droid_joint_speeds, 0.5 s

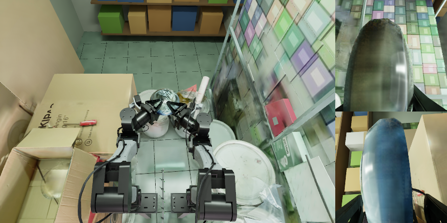R joints -2 75 28 44 -48 90, 353 -22 364, 69 72 -3, -5 1 -100, 71. L joints 0 79 32 46 45 -90, 374 16 372, 71 -71 -1, 2 0 100, 38. Camera -94 1 1041, 54 -2 -84, -1 -100 2

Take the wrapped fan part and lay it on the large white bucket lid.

[0.01, 0.01, 0.01, 0.00, 0.02, 0.00, 0.28, 0.00, 0.00, 0.00, 0.00, 0.01, 0.00, 0.71]
